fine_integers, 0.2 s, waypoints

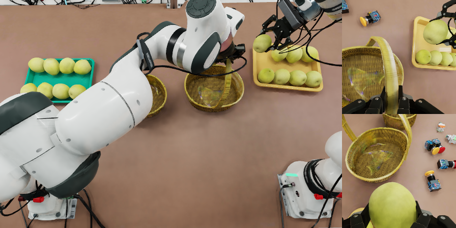R 548 -373 187, -17 60 -78, 93 36 8, 70. L 406 -193 272, 19 -42 -89, -4 -91 42, 21. Camera -53 20 938, 35 1 -94, -1 -100 -1
54799,-37264,18680,-14138,-21367,-5889,7000,40551,-19257,27226,26942,51,2713,2068

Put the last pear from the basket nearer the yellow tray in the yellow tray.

58109,-40727,18396,-14330,-21683,-5324,3019,40624,-19235,27160,26933,178,2762,0
